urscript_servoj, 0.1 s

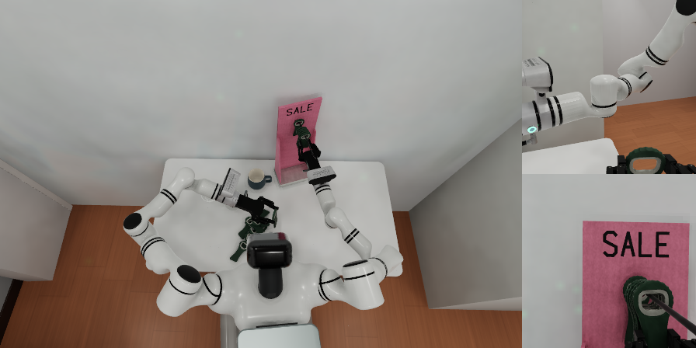R joints 18 99 -119 -98 -51 28 87, 551 -168 374, 98 20 -2, 20 -98 4, 29. L joints -49 -75 -56 -77 -147 72 -91, 255 -20 387, -30 -90 -33, -95 32 1, 45. Camera -107 21 1411, 46 0 -89, -3 -100 -1
servoj([0.3079, 1.7294, -2.0687, -1.7137, -0.8820, 0.4891, 1.5118]) # right
rq_move(135) # right
servoj([-0.8518, -1.3056, -0.9749, -1.3387, -2.5583, 1.2509, -1.5858]) # left
rq_move(70) # left

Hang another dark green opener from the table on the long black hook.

servoj([0.3131, 1.7342, -2.0600, -1.6987, -0.8881, 0.4707, 1.5267]) # right
rq_move(70) # right
servoj([-0.9344, -1.3790, -0.9945, -1.3541, -2.5954, 1.1789, -1.6400]) # left
rq_move(255) # left
